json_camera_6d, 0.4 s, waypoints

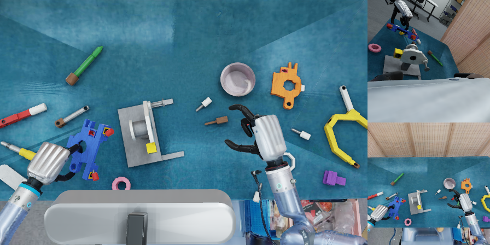R 117 7 895, -93 -19 33, 6 -93 -35, 79, tips -22 77 135, -34 139 146, -35 76 91, -47 74 74, -61 70 60. L -308 113 1025, 53 18 83, 34 -94 -2, 57, tips 12 87 130, 30 130 150, 31 83 91, 43 84 73, 56 79 58. Camera 1152, 0 -16 -99
{"right": {"position": [0.117, 0.007, 0.895], "rotation": [-0.369, 0.308, -0.877, 0.062, -0.933, -0.354], "gripper": 0.079, "thumb": [-0.022, 0.077, 0.135], "index": [-0.034, 0.139, 0.146], "middle": [-0.035, 0.076, 0.091], "ring": [-0.047, 0.074, 0.074], "little": [-0.061, 0.070, 0.060]}, "left": {"position": [-0.308, 0.113, 1.025], "rotation": [-0.775, -0.291, 0.561, 0.341, -0.940, -0.018], "gripper": 0.057, "thumb": [0.012, 0.087, 0.130], "index": [0.030, 0.130, 0.150], "middle": [0.031, 0.083, 0.091], "ring": [0.043, 0.084, 0.073], "little": [0.056, 0.079, 0.058]}}

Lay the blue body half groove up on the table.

{"right": {"position": [0.004, -0.048, 0.882], "rotation": [-0.049, 0.263, -0.964, 0.077, -0.961, -0.266], "gripper": 0.071, "thumb": [-0.022, 0.079, 0.133], "index": [-0.034, 0.137, 0.146], "middle": [-0.035, 0.076, 0.091], "ring": [-0.047, 0.074, 0.074], "little": [-0.061, 0.070, 0.060]}, "left": {"position": [-0.260, 0.042, 0.962], "rotation": [-0.513, -0.191, 0.837, 0.180, -0.977, -0.113], "gripper": 0.012, "thumb": [0.012, 0.087, 0.130], "index": [0.030, 0.130, 0.150], "middle": [0.031, 0.083, 0.091], "ring": [0.043, 0.084, 0.073], "little": [0.056, 0.079, 0.058]}}
